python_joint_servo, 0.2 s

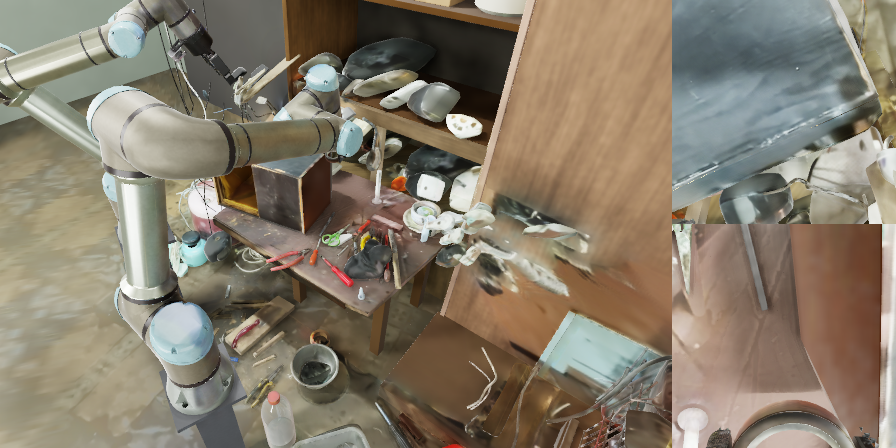R joints 107 -77 94 -128 -79 -4, 575 61 269, 28 29 -92, -42 89 15, 54. L joints 73 -126 112 -104 -82 -16, 377 370 437, 49 1 -87, -3 100 -1, 88. Camera 3 -892 947, 40 64 -65, 86 -52 1
right.servo_j([1.863, -1.349, 1.644, -2.238, -1.382, -0.073])
right.gripper.move(0.054)
left.servo_j([1.280, -2.207, 1.947, -1.818, -1.432, -0.279])
left.gripper.move(0.088)

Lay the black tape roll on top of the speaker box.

right.servo_j([1.881, -1.370, 1.616, -2.182, -1.354, -0.134])
right.gripper.move(0.013)
